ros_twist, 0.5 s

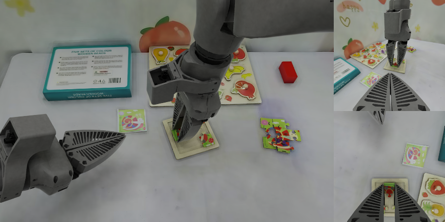R 554 -14 30, -6 14 -99, 96 26 -2, 27. L 503 115 99, 47 -74 -48, -84 -54 0, 0. Camera 256 45 584, 54 -5 -84, -4 -100 3

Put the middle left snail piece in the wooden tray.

right_twist: {linear: {x: -0.001, y: -0.001, z: -0.011}, angular: {x: 0.00, y: 0.00, z: 0.02}}
right_gripper: {position: 0.024}
left_twist: {linear: {x: 0.000, y: 0.000, z: 0.000}, angular: {x: 0.00, y: 0.00, z: 0.00}}
left_gripper: {position: 0.000}
